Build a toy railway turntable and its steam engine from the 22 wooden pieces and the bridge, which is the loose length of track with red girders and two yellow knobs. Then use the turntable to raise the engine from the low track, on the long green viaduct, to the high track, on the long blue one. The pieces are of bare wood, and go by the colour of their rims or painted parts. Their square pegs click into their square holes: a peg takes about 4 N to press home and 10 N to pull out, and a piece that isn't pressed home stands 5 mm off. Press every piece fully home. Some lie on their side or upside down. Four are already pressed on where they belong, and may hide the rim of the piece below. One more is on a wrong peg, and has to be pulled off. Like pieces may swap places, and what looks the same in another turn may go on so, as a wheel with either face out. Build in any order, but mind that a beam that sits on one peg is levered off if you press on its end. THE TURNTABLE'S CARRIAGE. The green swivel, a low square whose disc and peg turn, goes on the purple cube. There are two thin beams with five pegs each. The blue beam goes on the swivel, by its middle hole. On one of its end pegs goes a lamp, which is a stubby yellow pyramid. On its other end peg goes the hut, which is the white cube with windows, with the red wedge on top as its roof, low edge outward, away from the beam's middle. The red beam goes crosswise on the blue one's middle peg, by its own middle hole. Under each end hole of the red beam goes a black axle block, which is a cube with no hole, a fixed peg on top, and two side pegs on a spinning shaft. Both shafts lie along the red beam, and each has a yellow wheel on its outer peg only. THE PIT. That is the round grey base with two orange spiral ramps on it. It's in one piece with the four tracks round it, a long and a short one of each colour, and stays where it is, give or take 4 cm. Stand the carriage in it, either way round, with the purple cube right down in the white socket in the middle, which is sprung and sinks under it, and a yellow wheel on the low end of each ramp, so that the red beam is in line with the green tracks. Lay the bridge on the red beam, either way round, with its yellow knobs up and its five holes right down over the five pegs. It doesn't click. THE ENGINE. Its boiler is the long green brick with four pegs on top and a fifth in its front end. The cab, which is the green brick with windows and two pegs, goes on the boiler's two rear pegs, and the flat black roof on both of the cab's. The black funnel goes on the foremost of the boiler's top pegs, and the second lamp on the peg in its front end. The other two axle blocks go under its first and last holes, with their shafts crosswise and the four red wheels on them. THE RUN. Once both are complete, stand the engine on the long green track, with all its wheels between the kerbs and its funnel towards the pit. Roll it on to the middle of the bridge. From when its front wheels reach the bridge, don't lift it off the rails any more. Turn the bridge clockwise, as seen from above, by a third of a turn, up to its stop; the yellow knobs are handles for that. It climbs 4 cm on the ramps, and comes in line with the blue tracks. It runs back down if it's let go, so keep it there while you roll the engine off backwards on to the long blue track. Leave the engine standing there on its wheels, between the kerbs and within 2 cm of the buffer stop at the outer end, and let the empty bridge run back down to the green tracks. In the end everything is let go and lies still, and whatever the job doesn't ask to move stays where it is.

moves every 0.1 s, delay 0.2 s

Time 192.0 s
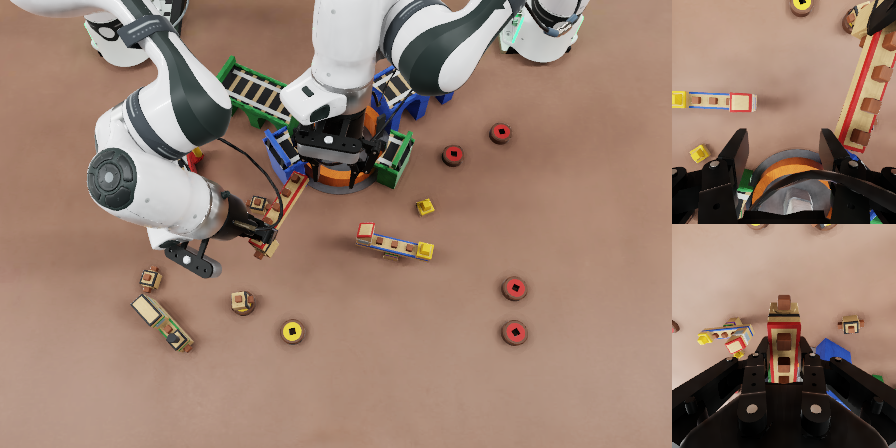C570 R466707322536592513418525551031e385614416 L494696342492595469404501527058e594606430

R519501498504511495490 L485502495486532488500
R514499499504508497490 L490511492490522491500
R510499500503505498490 L493515490493515494500
R508499500503504498490 L494515490495509496500
R507499499502503498490 L496511490496505498500
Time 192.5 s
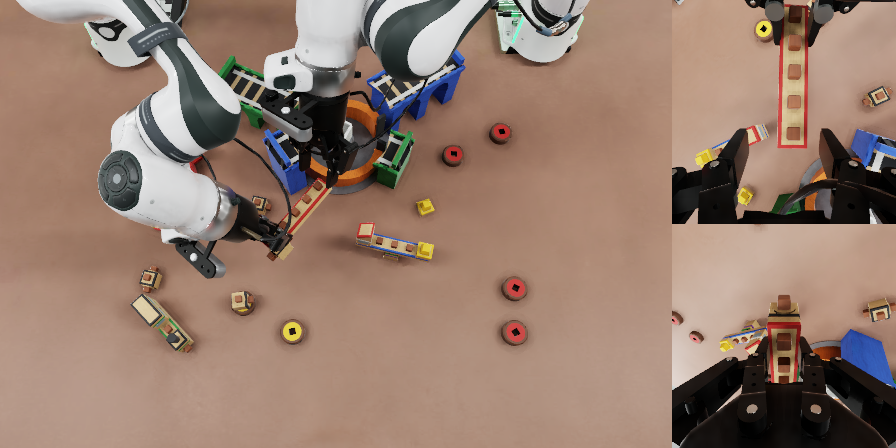C570 R472709322542590510427527563031e386615415 L488697342491591459427522565058e592607431

R507499499502503498490 L497504491496502499500
R507499499502503498490 L497498492496501500500
R506499499502502498490 L497494493496501500500
R505499499 L496493494496501500500
R504499499 L497493494496501500500
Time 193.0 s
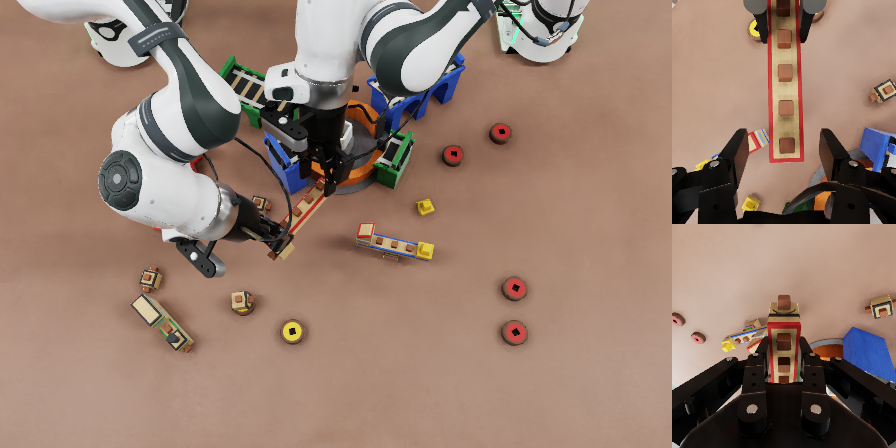C570 R473709322543590510429527565031e387615415 L487701341491591459430523567058e591608429

R503499498 L497493494496501500500
L497494495497500500500
L498496497
L498498499
R498500501
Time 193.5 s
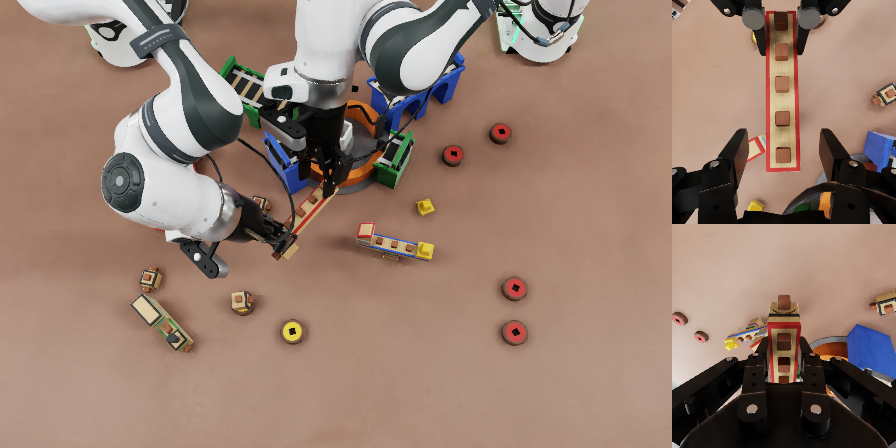C570 R474709322544589511430527566031e387616415 L487700340490590457431525568058e591608429

R498500501
R498500502
R499500502
R499500502
R499500502
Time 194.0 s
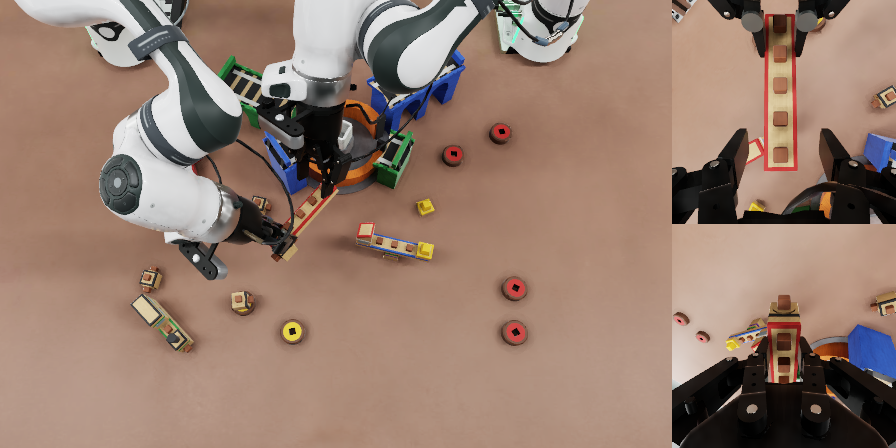C570 R474709321544589511430527566031e387616414 L486699340490589456430526567058e591609429

R499500502 L501507497
R499500502 L500513493499500500500
L499518490
L497522489
L495521490
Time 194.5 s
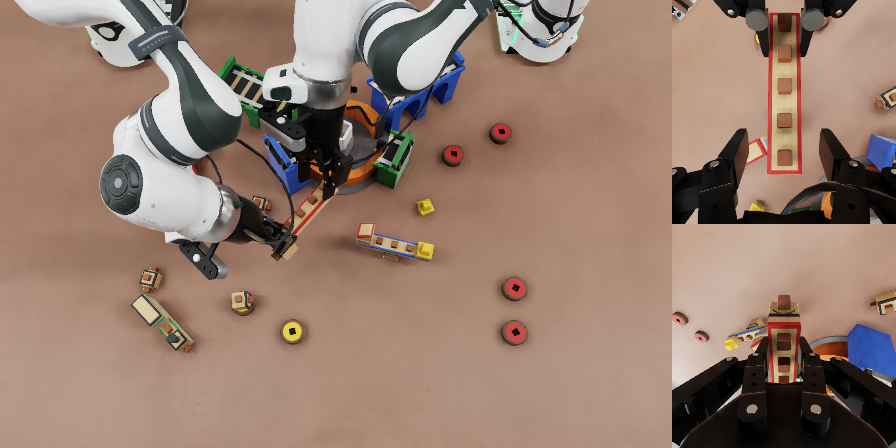C570 R474709321544589511430527566031e387616414 L487702338491589455430527566058e590609428

L494519490
L494514492
L494510493
L495505494
L496503496
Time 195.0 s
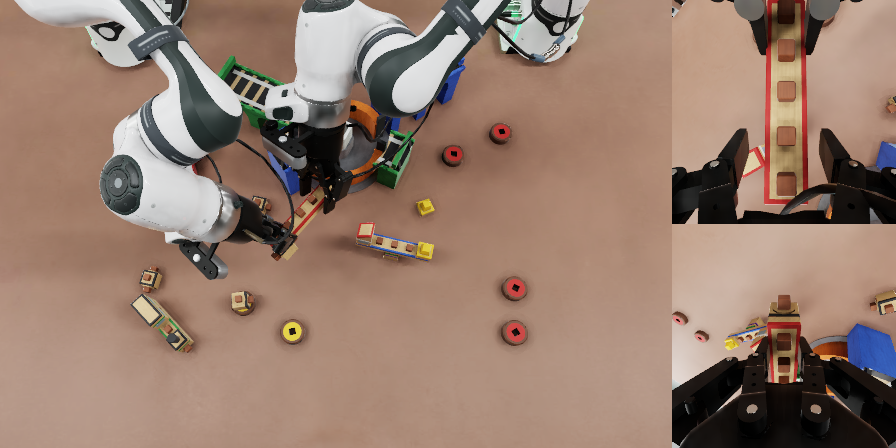C570 R474709321544589511430527566031e387616414 L487709335492589455430526566058e588612425

L496501497
L497500498
L497500498
L497500498
L497500499
L497500499
L497500499500501501460
L498500499500501501460
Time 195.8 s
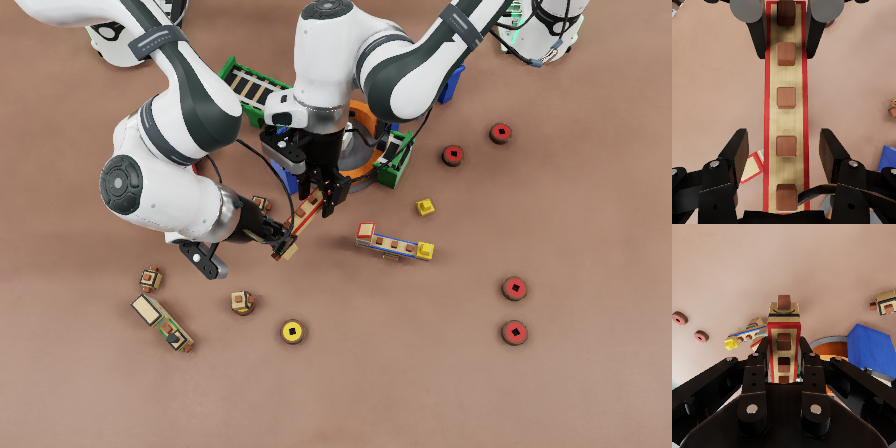C570 R474709321544589511430527566031e387616414 L486710334491589455430526566058e588614424

L499500499500501501460
L500500500500501500460
L501500500500501500468
L501500500500501500468
L501500500500501500468
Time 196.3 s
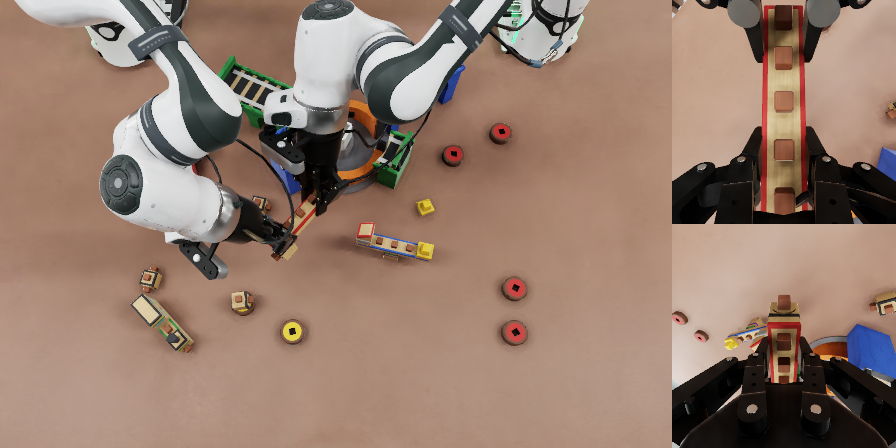C570 R474709321544589511430527566031e387616414 L486710334490589455430526567032e587614424

hold
R499500501500500500526
R499500501500500500526
R499500501500500500526
R500500500500500500517
R495491498 L502500501
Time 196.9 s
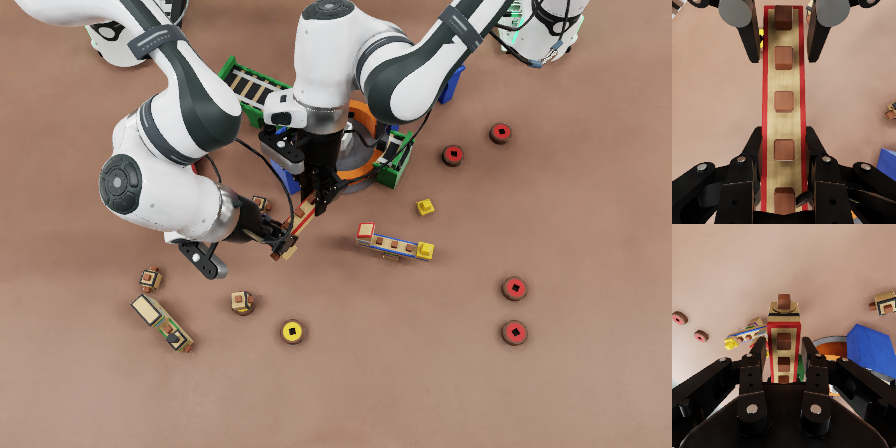C570 R474709322544589511429527566047e386616414 L485710334490589455430526567032e587614424

R491482496 L502499501
R483468494500502500500 L501499501
R475457491501503500500 L501499502
R461464483504510501500 L501499502
R449475475508518501500 L501499502
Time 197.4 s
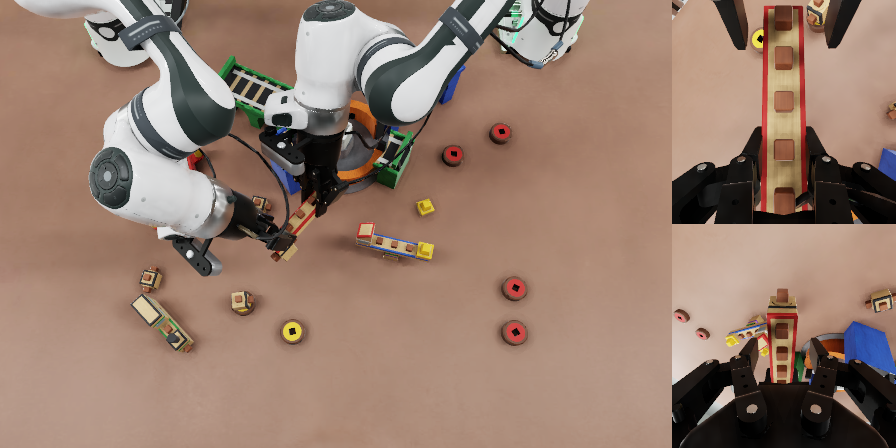C570 R472704322544589511429527565057e385614416 L486710334490589455431526567032e587614424

R442506465511525500500 L501499502
R439533459513529499500 L501499502
R444559458514530499500 L501499502
R451575458515530499500 L501499502
R464586458514529499500 L501499501
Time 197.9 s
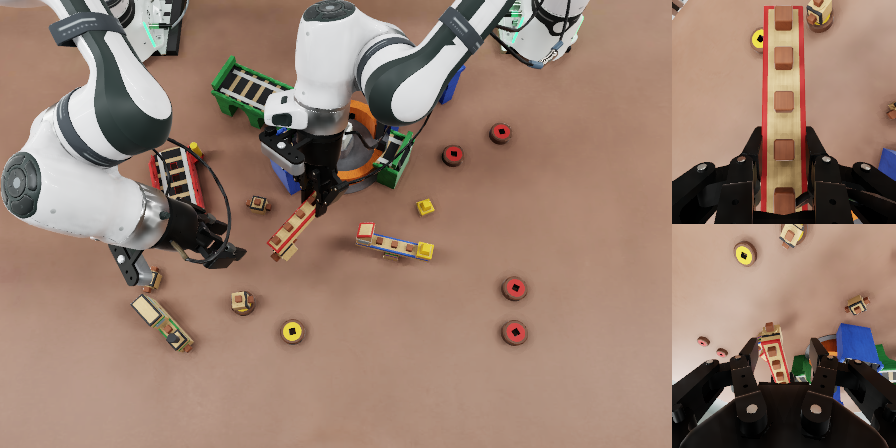C570 R450699313545589509445519582057e379612416 L486710334490589455431526567032e587614424

R474590459513528499500 L502499501
R489582465510524499500 L502499501
R501572469508521499500 L502499501
R511553475506516499500 L501498501
R517539480504512499500 L501498501
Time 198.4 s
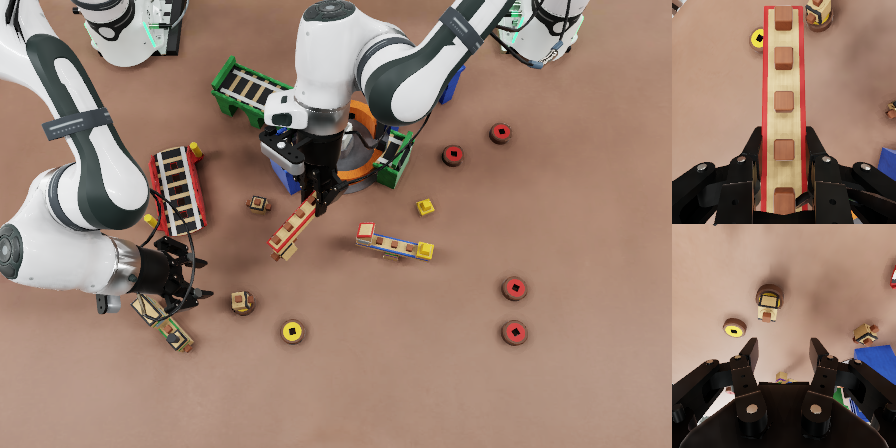C570 R435729304548587509474504596057e377622406 L486710334489589455431526567032e588614424

R518525483502508499500 L501498501
R518518485500506499500
R514512486500504499500
R510508486500504499500
R508507486500504499500
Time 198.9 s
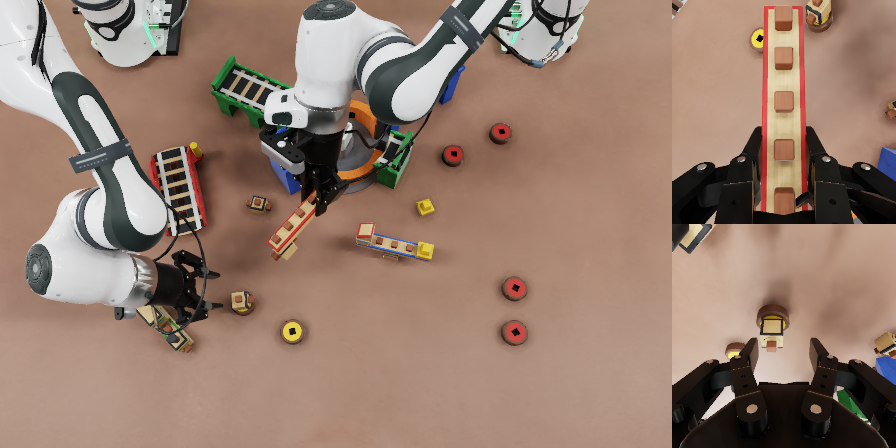C570 R438741302549587508483500599057e379629400 L486710334489589455431526567032e588614424

R507506486500504499500
R507507487500504499500
R507507488500504499500
R506507489500503499500
R505506491
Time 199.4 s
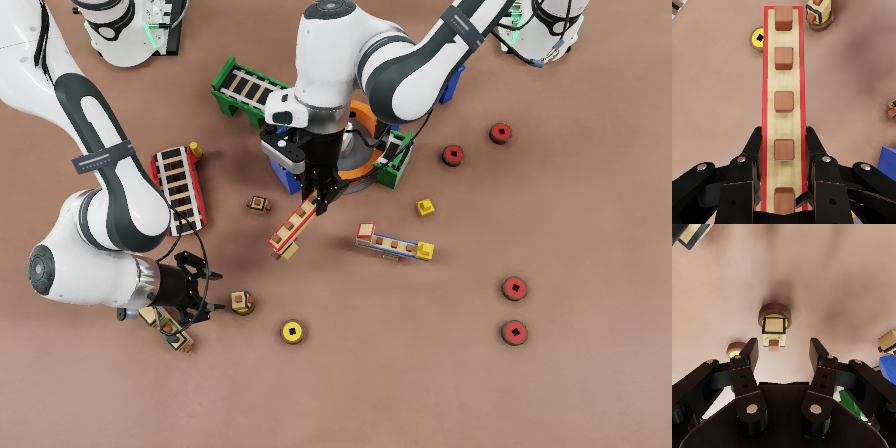C570 R438741301549587508484500599057e379630400 L486710334490589455431526567032e588613424

R503503494
R502500497
R500498500
R499497502
R499497502
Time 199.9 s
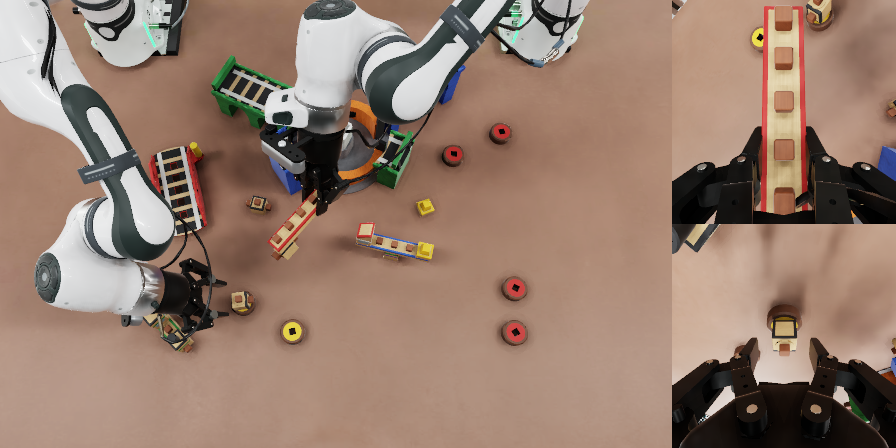C570 R440744298550586507487500599057e380633398 L486710334490589455431526567032e588613424

R499498503
R499498503
R499498503
R499498503
R499498503
R499498503
R498498503
R498499503
R498500504
R498500503
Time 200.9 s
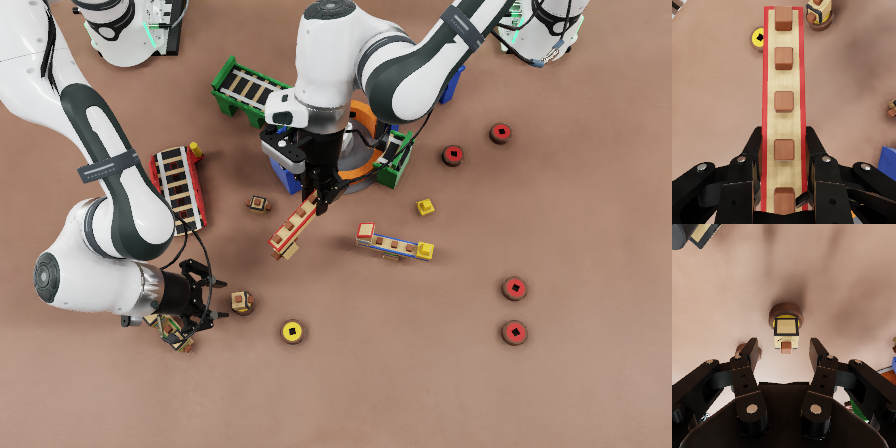C570 R440743298550586506487501599057e380633398 L486710334490589455431526567032e588613424

R499501502
R499500501
hold
R502506500
R506512500
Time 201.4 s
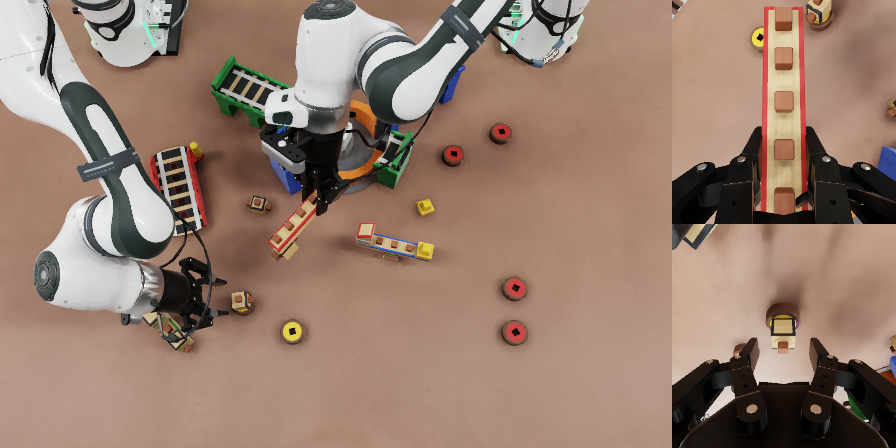C570 R440743299550586507486500599057e380633399 L486710334490589455431526567032e588613424

R509517500
R513522499
R514524497
R514524495
R512521494
R511518492
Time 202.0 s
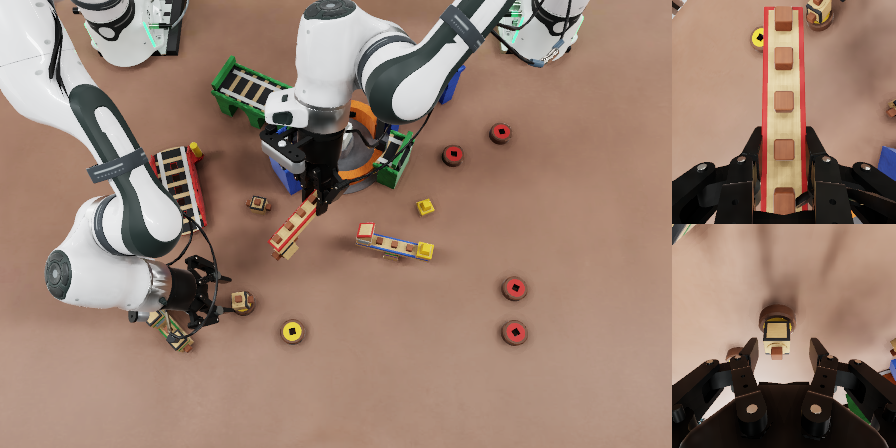C570 R442748301549587508486499599057e381634398 L486710334490589455431526567032e588613424

R509513491
R509511490
R508508490
R508507490
R508507489
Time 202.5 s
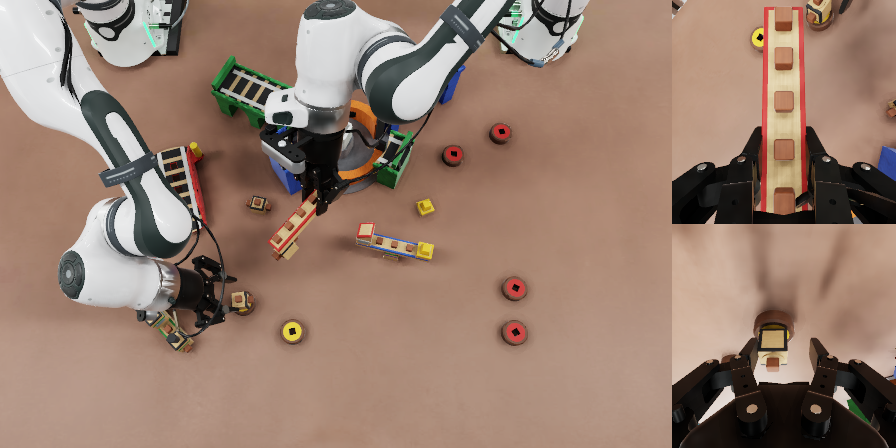C570 R443751302549587508486499599057e382636398 L486710334490589455431526567032e588613424

R507507489
R507507489
R507506490
R505505493499500499460
R503503495499500499460
R501500498499500500460
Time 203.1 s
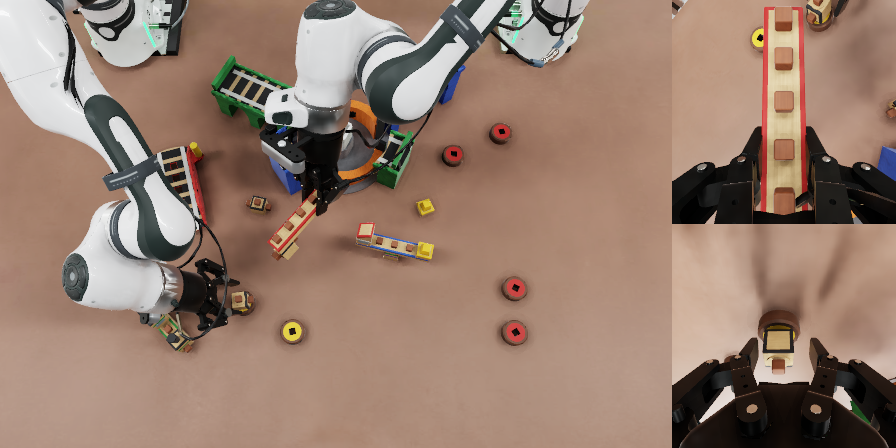C570 R445752300549587507487500599056e383637397 L486710334490589455431526567032e588613424

R499498500500499500462
R498498502500499500468
R498498502500499500468
R498498502500499500468
R498498502
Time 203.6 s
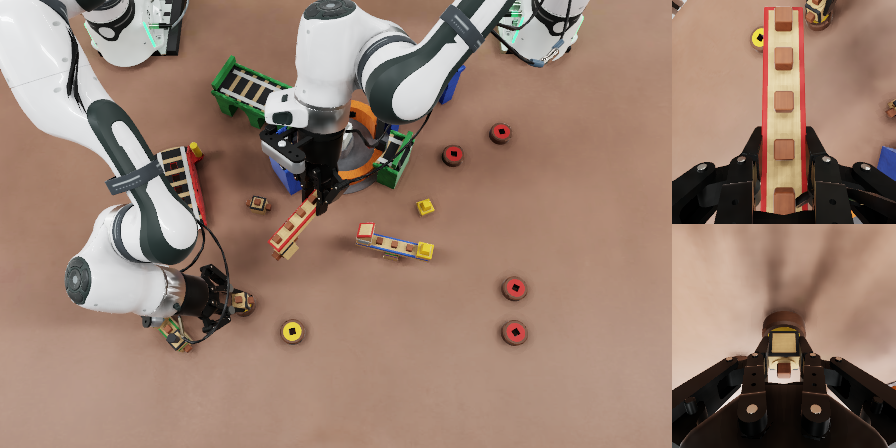C570 R446753298550587506487501599032e383639396 L486710334490589455431526567032e588613424

R498498502
R498498502
R498498502
R499498503
R499498503
R500498503
R500498503
R499498503
R499499503
R499499502
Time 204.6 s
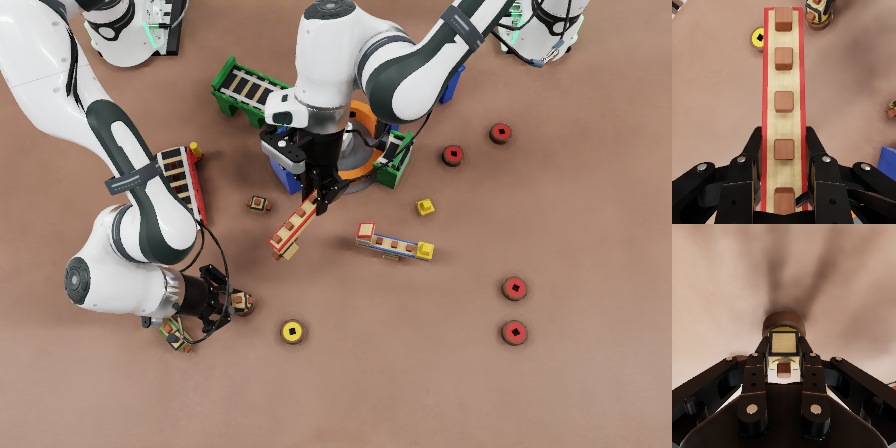C570 R446753298550586506486501599032e383639396 L486710334490589455431526567032e588613424

R499500502
R499501502
R499501502
hold
hold
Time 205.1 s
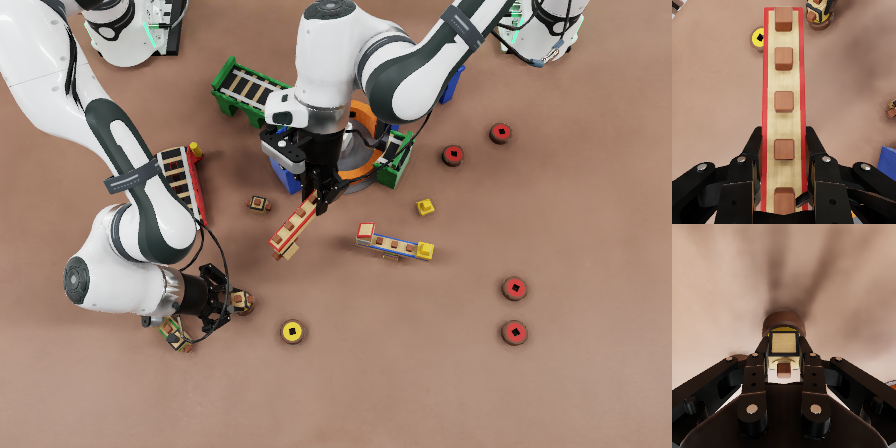C570 R445753299550586507486500599032e383639396 L486710334490589455431526567032e588613424

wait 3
R500490499 L500494498499504503490
R500479499 L501487496499508505490
R504463501500499495490 L502475494497517511490
R508450505501497489490 L506465493495525516490
R524450515502494477490 L512465495492531521490
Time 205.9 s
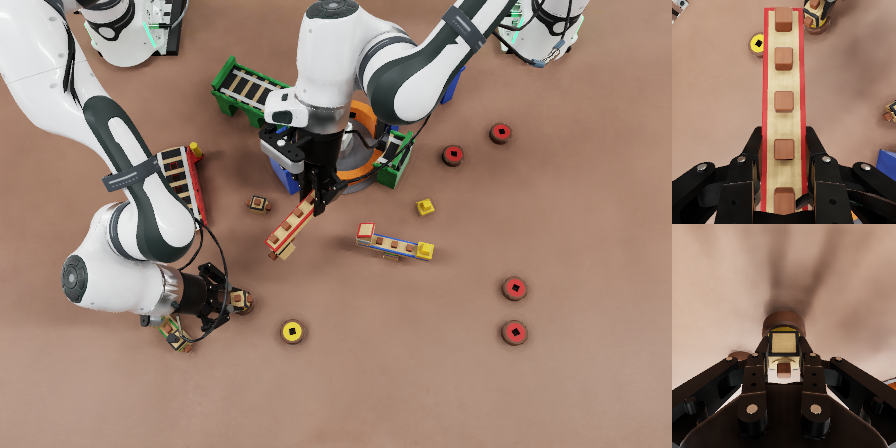C570 R446750299550586506486501599032e382637397 L484708333485588455432524569032e589613424

R538455522502491466490 L518468499489535523490
R550470529502491460490 L519485503486534523490
R557483531501491458490 L516499506485533523490
R563491532500493457490 L510512507486528521490
R568496530500494457490 L501517506488525521490
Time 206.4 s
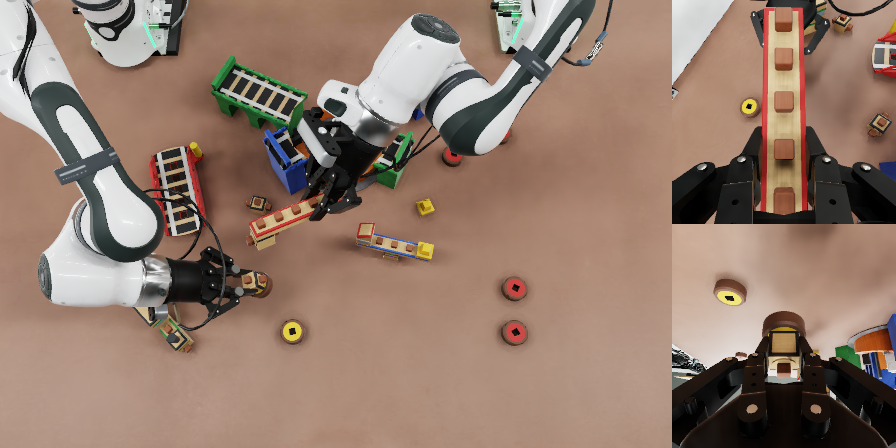C570 R458732306575565514477507597032e375633397 L486697327446574459457518588032e604611418

R569493528500496458490 L494515503489520518490
R567488526500497459490 L491509502491517516490
R555480518500499465490 L490501502492513513490
R544473511500500470490 L490492501493510511490
R529472501501502480490 L491485500494506509490
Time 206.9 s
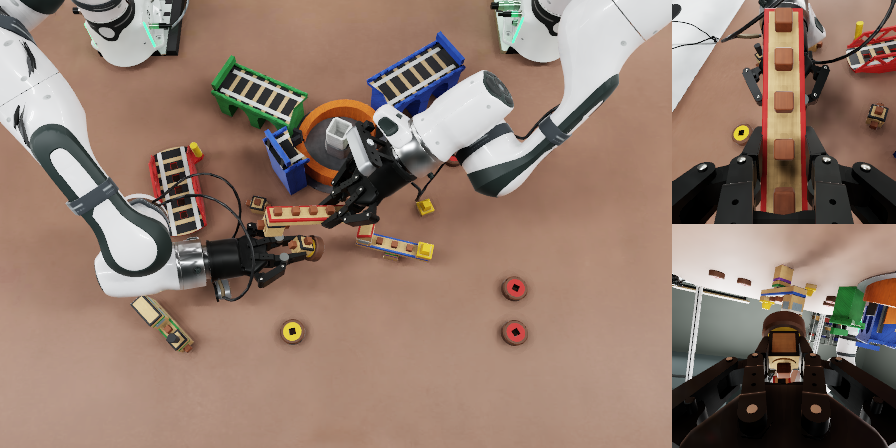C570 R483726322595520522473521594032e369642392 L490706328425558467476523594032e619622402

R519473496501503488490 L493483501495504507490
R511480493501503494490 L494483503496504505490
R507485494501503497490 L495483504496504504490
R502493493502503498490 L495485504496503504490
R500499493502503499490 L498489502497502503490
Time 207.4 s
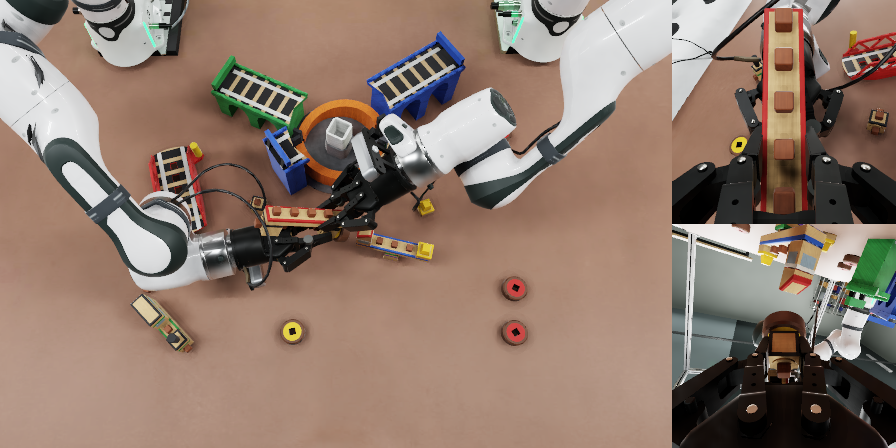C570 R494716327597500524477527593032e369647390 L488706327420552469480525595032e623629397

R498503493502503499490 L499495501498502503490
R498504493502503499490 L499499502
R498505494502503499490
R498505494502503499490
R498505495
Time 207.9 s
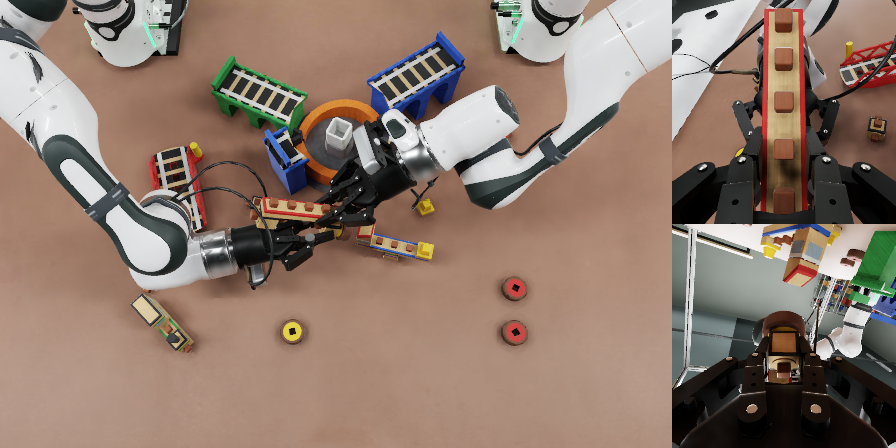C570 R494714327597500523478528593032e369646390 L488703328418549470481527595032e625630397

R499506496
R500505497
R501504498
R502503499
R502502499
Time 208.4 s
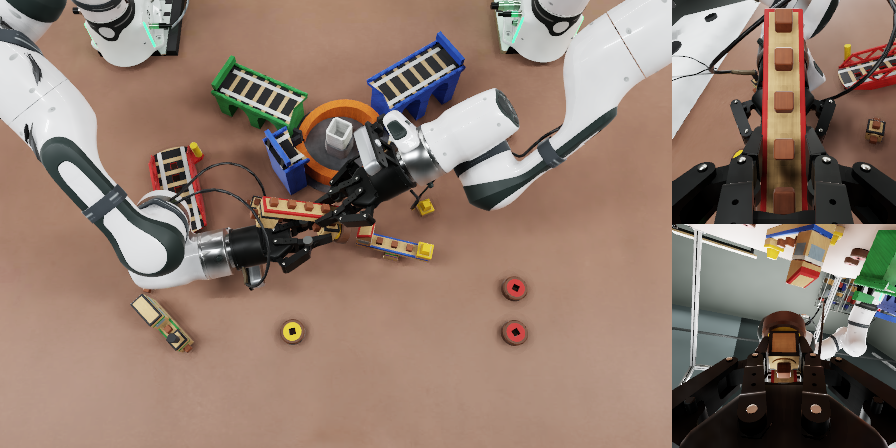C570 R493715326598499521480526594032e369647390 L487703328418548470481526595032e625631396

R502501499
R502500499
R502499498
R502499498
R502499498
R502499498
R502499499
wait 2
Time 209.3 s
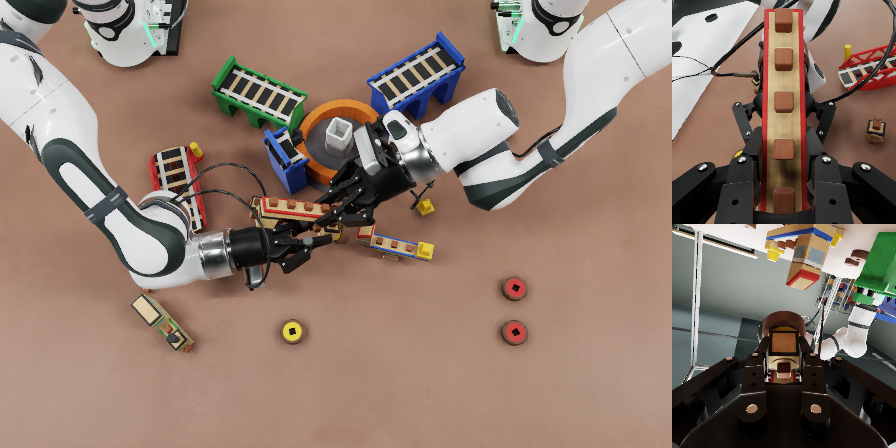C570 R494715326598499521480527594032e369647390 L487703328418548470481526595032e625631396

hold
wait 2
R501497501
R502494502
R502494502
R502494502
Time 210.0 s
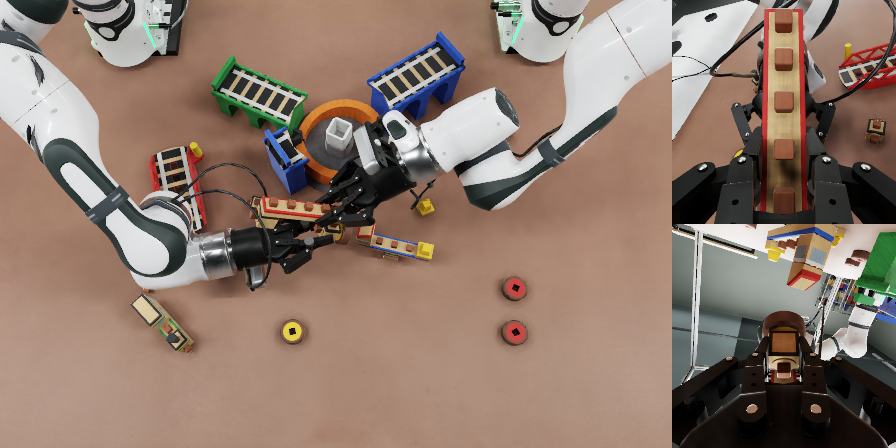C570 R494715326598499521480527594032e369647390 L487703328418549470481527595032e625631396

R501495502
R500496502
R499497502
R499498502
R498498502
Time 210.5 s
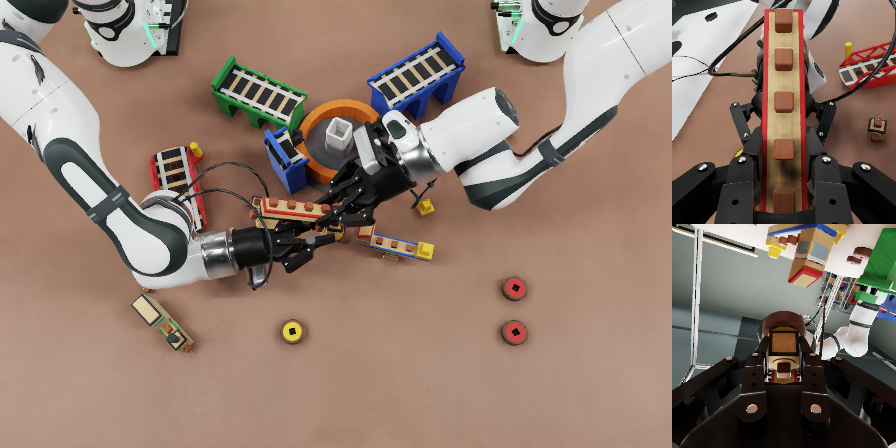C570 R495714326598498521480527594032e369647390 L488703328418549470481527594032e625631396

R498498502
R498499502
R498500502
R498501503
R498501503
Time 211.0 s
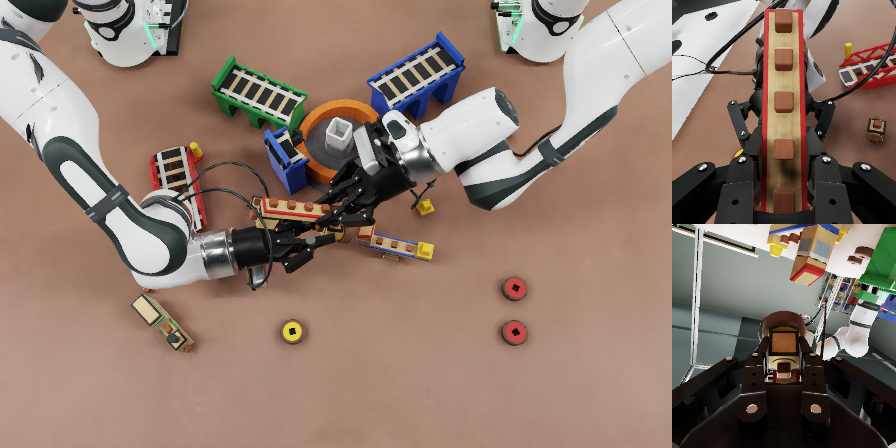C570 R495713325598498521480527594032e369647390 L488703328418549470481526595032e625631396

R498501502
R498501501
hold
hold
hold
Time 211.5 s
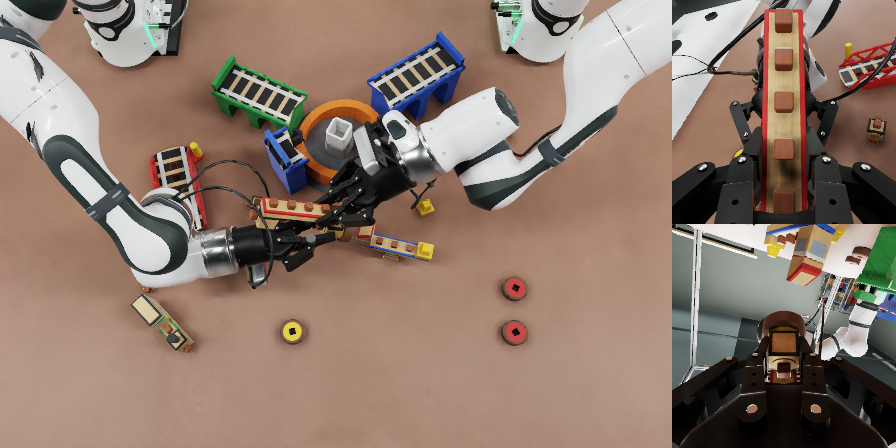C570 R495714326598499521480526594032e369646390 L488703328418549470481526595032e625631396

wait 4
R501499500
R502499500499499499490
R502499500
R502499500
R502499500
R502498501
R502498501
R502499500
R502499500
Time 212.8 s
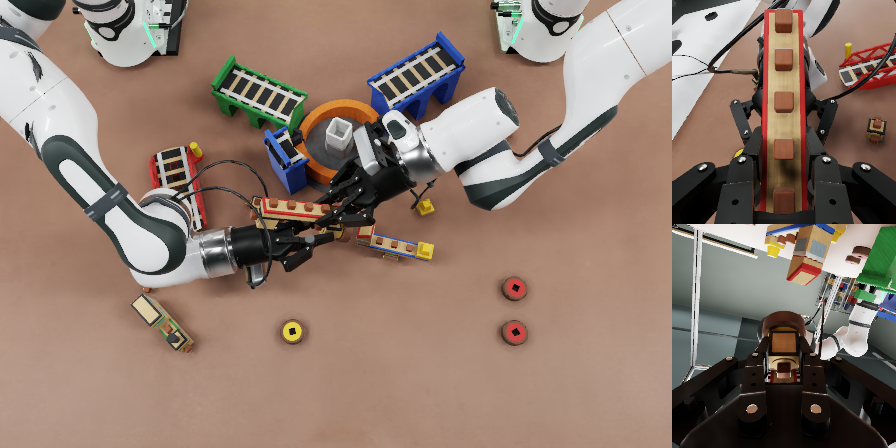C570 R494714326598499521480526594032e369646390 L488703328418549470481526595032e625631396

R502499499
hold
hold
hold
hold
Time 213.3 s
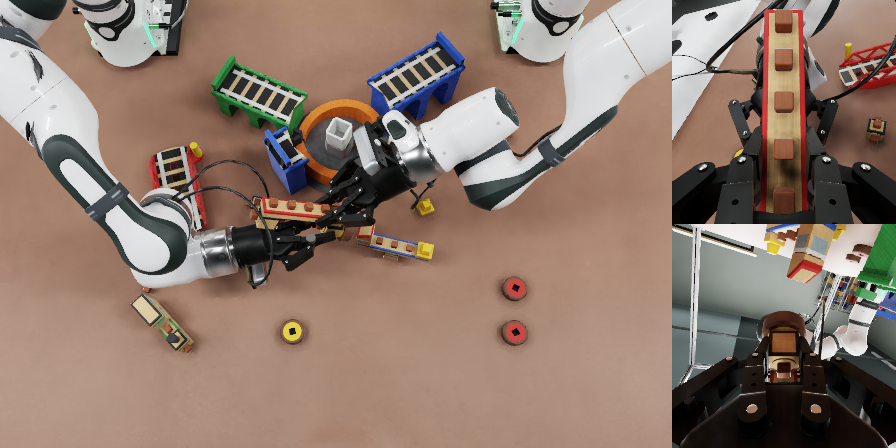C570 R495713326598498522480527594032e369646391 L488703328418549470481526595032e625631396

R500501500
hold
hold
R500500500
hold
hold
R501500501
R501499501
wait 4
R502497501501500498490
R503494503501499495490
R503494502501499496490
R503495501501500496490
R502496500501500497490 L501499498
R502496500501500497490 L501499498
R502496500502500497490 L501499498
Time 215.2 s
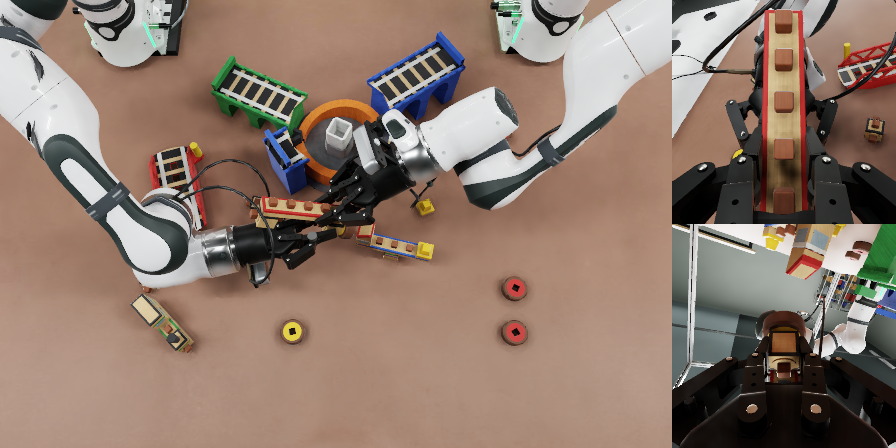C570 R496712327597497523479528594032e370646390 L487704328418549470481526595032e625631396

R503496500502500497490 L501499498
R503496500501500497490 L501499498
R503496500501500497490 L501499498
R503495500 L501500498
R502495501
R502495502
R502494502
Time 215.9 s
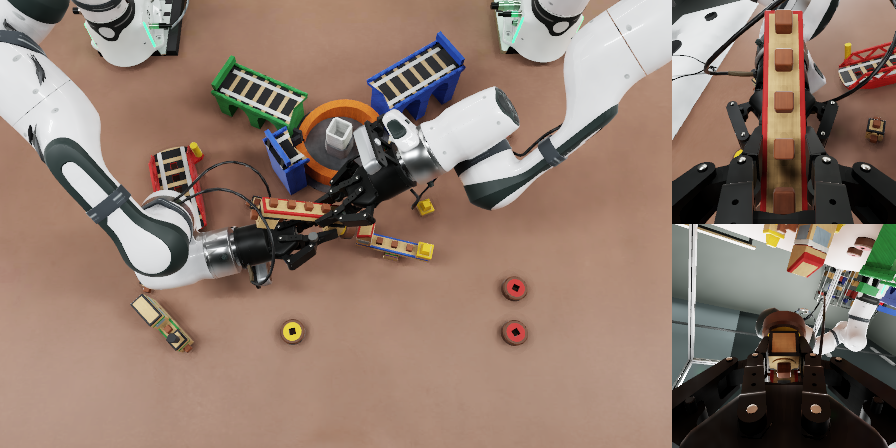C570 R496712327597495523479527594032e370647390 L488703328418549470481526595032e625631396

R502494502
R501494502
R501495502
R501495503
R500497502500501501490
R499499501500501502490
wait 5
R499499501
R498499501
R498498502
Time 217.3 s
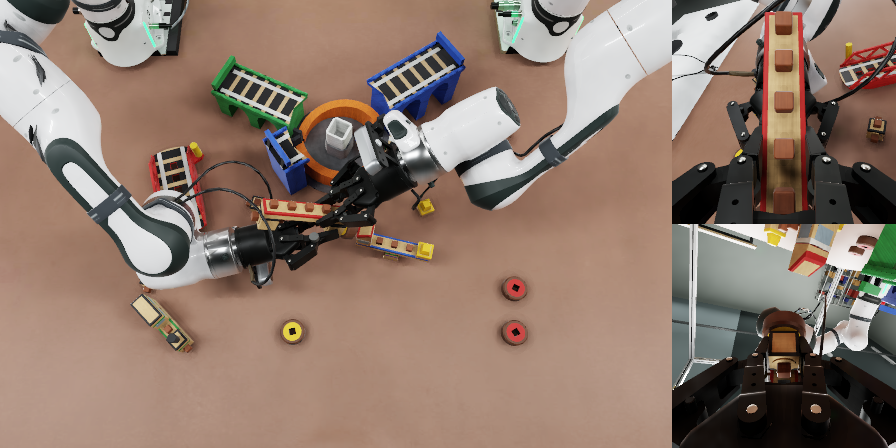C570 R497711327597495523480527594032e370647390 L488703328418549470481526595032e625631396

R499498502
R499499502
hold
hold
hold
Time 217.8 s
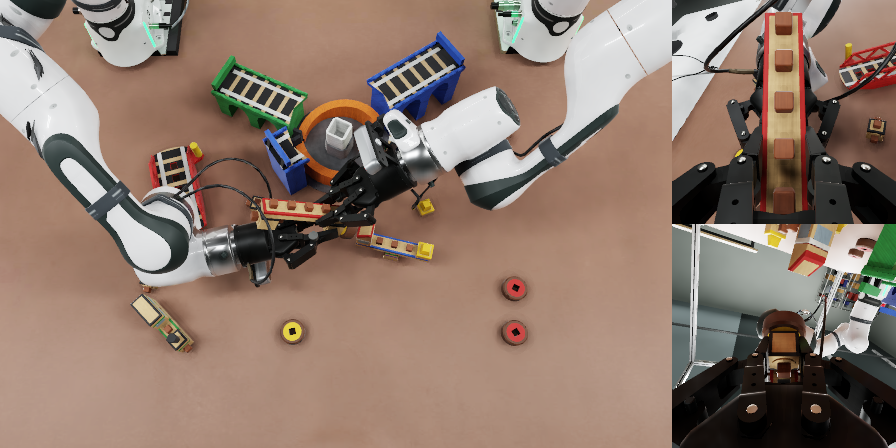C570 R496711327598496522480527594032e370646391 L488703328418549470481526595032e625631396

hold
R500500500501498495490
R501500500501497491490
R501500500501497491490
R502500499501497492490
R503500498500498494490 L502501498
R503500497499498495490 L503501497
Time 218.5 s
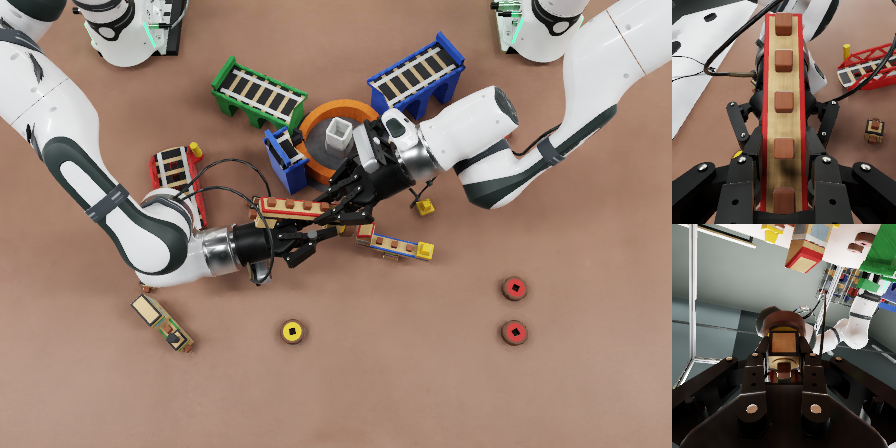C570 R496711328597493523480526594032e369647390 L487703329418549470481526595032e625631396

R503499497499499496490 L503501497
R503499497499499496490 L503501497
R503499497499499497490 L503501497
R502500498 L502501498
R502499499 L502501499
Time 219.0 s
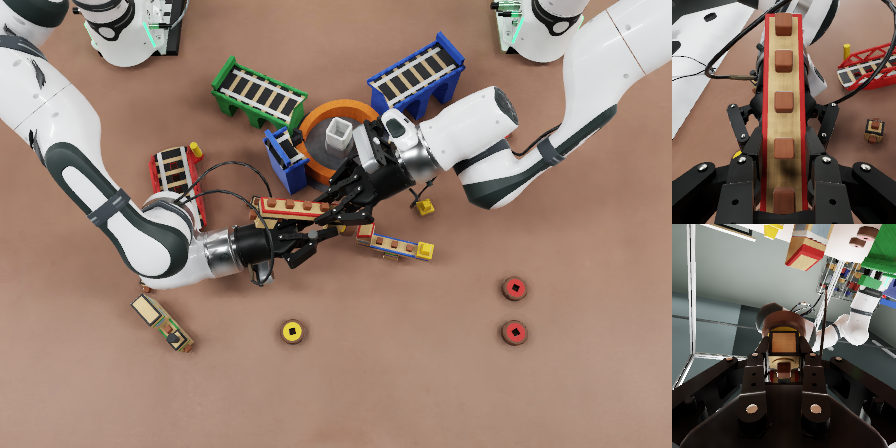C570 R496711328597490523480526594032e369649389 L487703328418549470481526595032e625631396

R501498500
R501497501
R501496502
R500497502
R500497502
